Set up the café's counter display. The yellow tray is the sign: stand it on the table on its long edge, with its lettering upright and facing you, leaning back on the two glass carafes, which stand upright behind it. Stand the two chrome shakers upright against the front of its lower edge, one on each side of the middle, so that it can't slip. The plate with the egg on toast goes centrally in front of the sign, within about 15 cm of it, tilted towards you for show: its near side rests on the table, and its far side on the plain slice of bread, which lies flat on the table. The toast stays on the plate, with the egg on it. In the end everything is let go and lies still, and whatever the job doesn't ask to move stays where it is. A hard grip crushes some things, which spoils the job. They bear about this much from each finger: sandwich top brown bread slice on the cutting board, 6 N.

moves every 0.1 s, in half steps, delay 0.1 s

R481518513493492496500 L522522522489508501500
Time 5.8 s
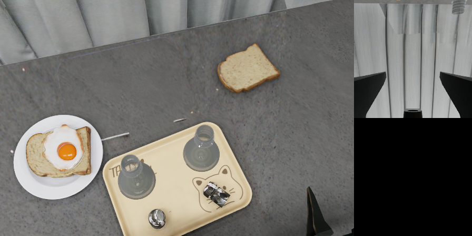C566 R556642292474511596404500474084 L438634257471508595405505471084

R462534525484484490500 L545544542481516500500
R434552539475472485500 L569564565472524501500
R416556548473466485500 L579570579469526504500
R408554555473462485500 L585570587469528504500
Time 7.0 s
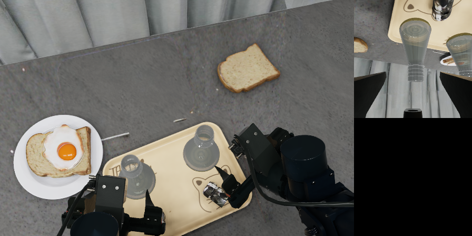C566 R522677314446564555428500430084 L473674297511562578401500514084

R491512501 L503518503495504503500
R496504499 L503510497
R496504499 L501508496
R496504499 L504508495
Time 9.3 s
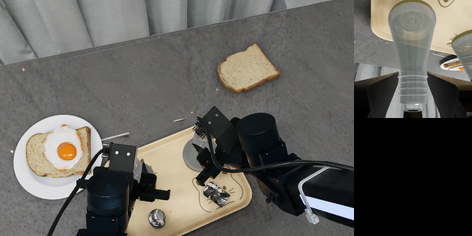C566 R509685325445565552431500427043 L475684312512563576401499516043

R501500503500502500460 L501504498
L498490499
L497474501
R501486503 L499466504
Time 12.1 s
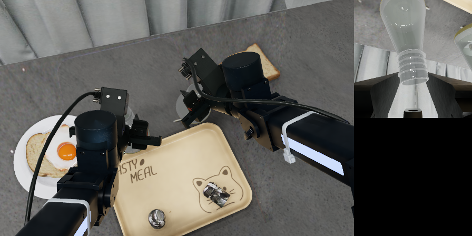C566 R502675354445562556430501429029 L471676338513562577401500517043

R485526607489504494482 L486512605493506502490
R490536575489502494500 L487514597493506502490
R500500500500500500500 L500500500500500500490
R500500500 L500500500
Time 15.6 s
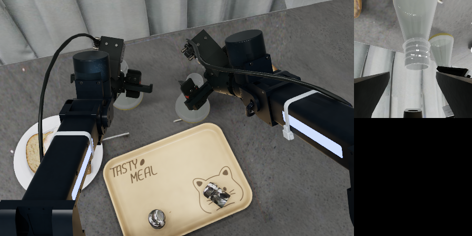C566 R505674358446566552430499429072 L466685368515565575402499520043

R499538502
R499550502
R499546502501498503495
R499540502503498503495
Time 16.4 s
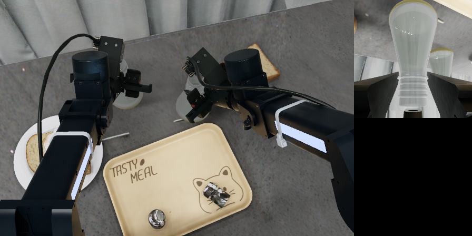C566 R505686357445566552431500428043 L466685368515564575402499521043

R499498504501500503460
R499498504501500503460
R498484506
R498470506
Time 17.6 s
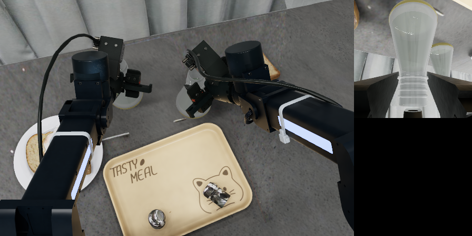C566 R505681358446566552431499428043 L466685368515564575402499521043

R497486503
R497492501
R499494502
hold
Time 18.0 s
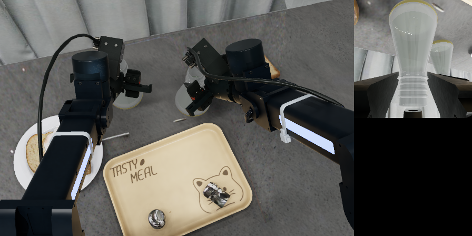C566 R505680358445565552431499428043 L466685368515564575402499521043

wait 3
R490496524
R480492546501502498490
R473498567499504497490
R473510573495506496490
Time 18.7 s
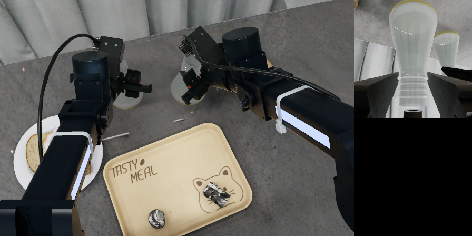C566 R502676365444563554431500428043 L466685368515564575402499521043

R482522555493506496490
R489530532493506496490
R495540515495504496490
R497544508
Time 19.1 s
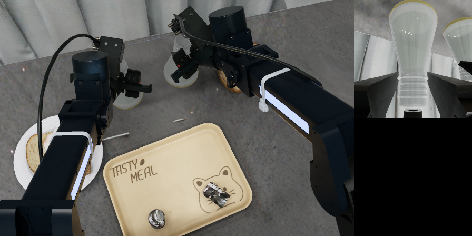C566 R498678376446564555429500430043 L466685368515564575402499521043

R501544504
R500540506
R501526504
R501516503
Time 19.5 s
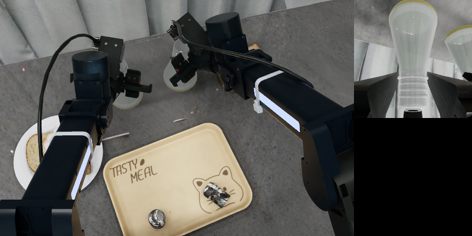C566 R497684376446565554429499430043 L466685368515564575402499521043

R501510503
R502510501
R502510501
R502512501
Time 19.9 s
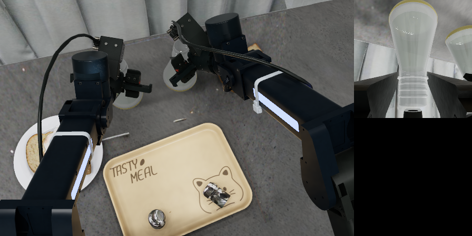C566 R497684377446564555429500430043 L466685368515564575402499521043

R501512498
R501506498
hold
hold
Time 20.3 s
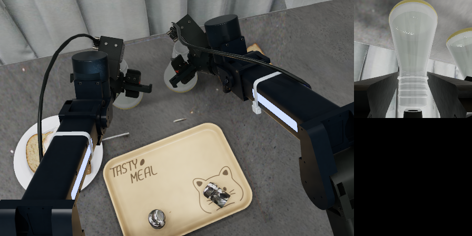C566 R498685377447565555428500430043 L466685368515564575402499521043

hold
R500502500500500500526 L500500500500502500525
R500502500500500500526 L502500501500502500525
R500502500498500499522 L500500500500500500522
R501506496496500499505 L499506497498500499505
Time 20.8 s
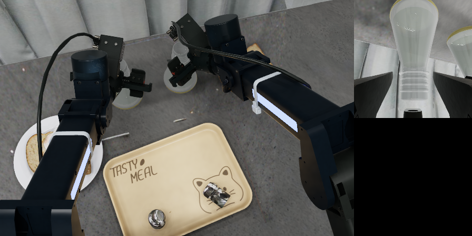C566 R497684377447564555428500430064 L466684368516563576402499522064

R520502477 L493504470
R537498460 L489498446
R569494464 L492484411498502499500
R590492477 L496468391502504501500
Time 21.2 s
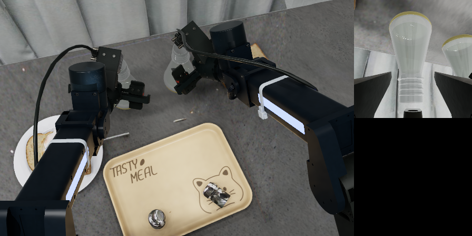C566 R501685371447566553428499431067 L465686360516566573402500522067

R610514518 L517476375499510502500
R612530555 L529486370495514503500
R593546580503506499500 L540494368492516504500
R576556589498516499500 L543494367492516504500
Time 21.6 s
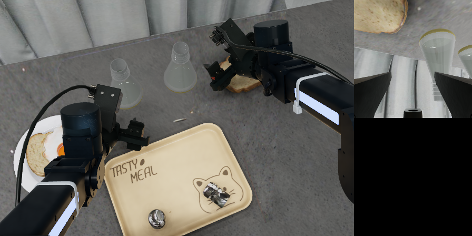C566 R525689380449564557426500433067 L468684331520570568404500528067

R540558594498528499500 L541494366492516504500
R525558597496538499500 L539494365492516504500
R514550577496536501500 L538498369492516504500
R511542554494530500500 L538504375491514503500
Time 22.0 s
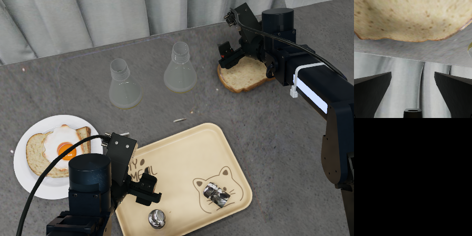C566 R530697397459564565416501446067 L475684308524574562407500536067

R508524526494516500500 L534522385492516504500
R507516504494508498500 L532538393494518504500
R505508497 L522538421497514503500
R503506499 L518526451499512502500
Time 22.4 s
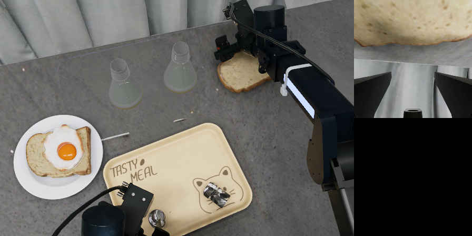C566 R530700402465565568411500454067 L481690286528579554411501546067

R503506499 L510508482502506501500
R503506499 L507502492
R501506498 L503498499
R501506498
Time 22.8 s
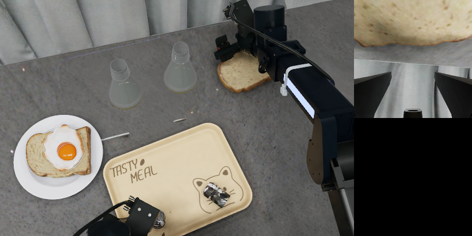C566 R531700402466565568411500455067 L482692282530579554413500549067

hold
L501498496
hold
hold
hold
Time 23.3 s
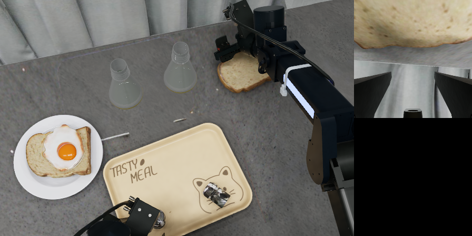C566 R531701402466566568411500455067 L482692282530579554413500549067

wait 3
R500518500 L507516511
R500534500 L512532521
R500544500 L515542530503500499493
R499540502 L516542535503498499493
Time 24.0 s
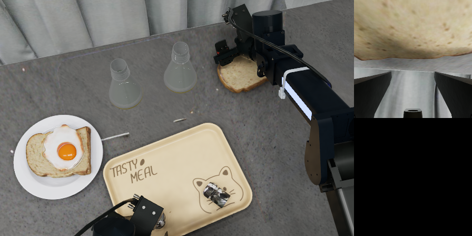C566 R531706401466567567411500455067 L484696284531579553413500550066

R504516493 L514538534503498499493
R511502480504502501500 L513536530
R516500465 L504522518502496501460
R520500460499506502500 L499508508502496501460
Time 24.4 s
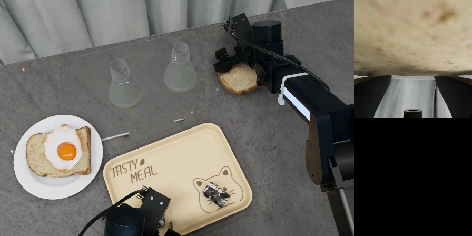C566 R531710399466565568411500455067 L487703289531579553414500550052

R525502451496508501500 L497502503502496501460
R526502448492508497500 L497502503500498500465
R526502441491508497500 L497502503500498500465
R527502439489508496500 L497502501500498500465
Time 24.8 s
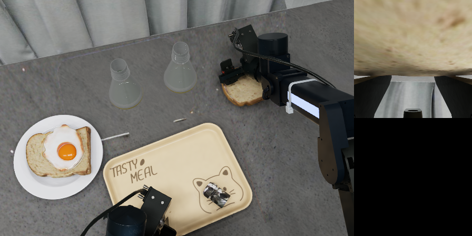C566 R536710388470568567409500459067 L487704290531579554413500550036

R525500439489508496500 L498484499
R525500439489508496500 L497468501
R523500438491510497500 L499458502
R520498439491510497500 L501460503
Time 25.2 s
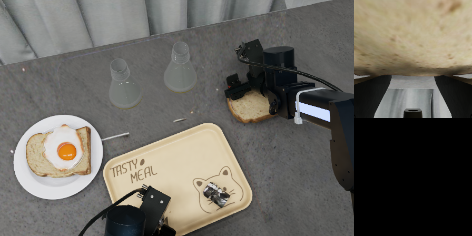C566 R540710376475573563407500463067 L487699290531578554413500549036

R518498439494508498500 L500478500
R517498438496508499500 L500490500
R517496438500508500500
R515496437500508500500 L501496503
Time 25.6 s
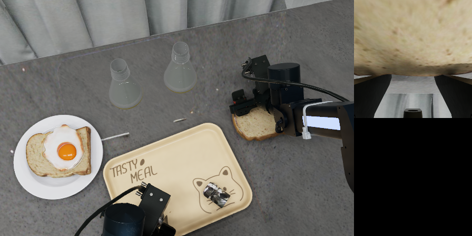C566 R542710366478575562406500467067 L487697289530579553413500549036

R513496448500508500500 L501494504
R511496455500506500500 L501494504
R507496473 L501496504
R504496489
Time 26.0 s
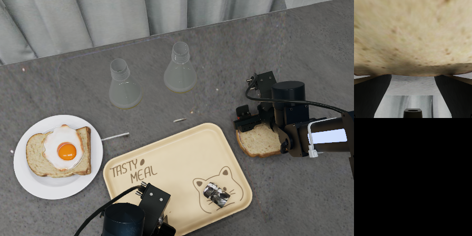C566 R545710356481575563404500471067 L487697290530579554413500549036

R501496496
R501496496
R501496498
R500496500
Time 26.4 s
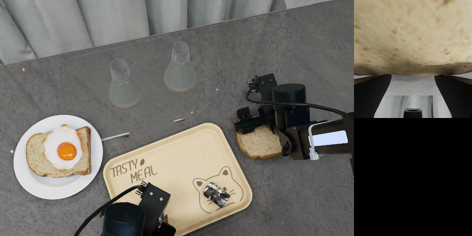C566 R545710355481575563404500471067 L487696290530579554413500549036

hold
hold
hold
hold
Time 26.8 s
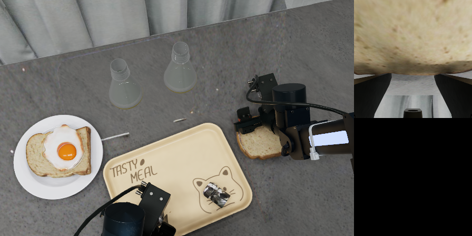C566 R545710355481575563404500471067 L487696290530579554413500549036

hold
R496484507 L489500528500496500490
R494470513 L477498558500492500490
R486436504 L462500588499486502490
R481412487 L451504602497484501490
R472432444483486488500 L447506609496484501490
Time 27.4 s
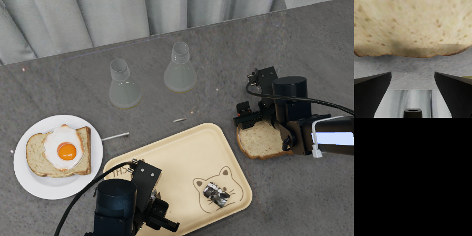C566 R543702356481575563404500471067 L482695304527577557410499543036

R468470407460472474500 L446506611496484501490
R466504375445462463500 L449506609494484500490
R467510366443458462500 L449508607494484500490
R467508365445458463500 L455512590494484500490
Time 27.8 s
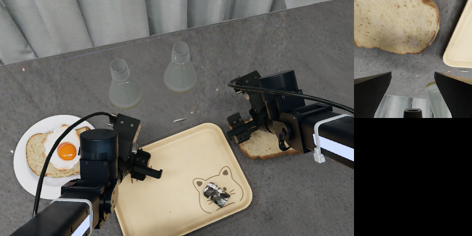C566 R537695339484590542411505455067 L472694327520577560406499533036

R469504365445458463500 L463516574494486500490
R470502370447458463500 L477522545494490500490
R472500375449460464500 L485526527496494501490
R482502397457468471500 L492534512
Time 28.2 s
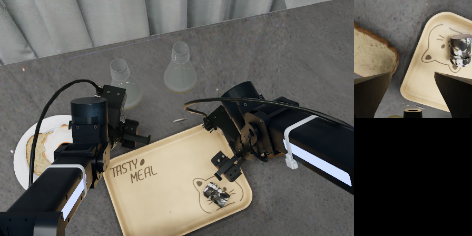C566 R530694315499600508428505431067 L465696341516578561403500525036

R488500416466476476500 L496536507
R498498457481488487500 L495536503
R502498482491494495500 L497534503
R503500497 L499522504
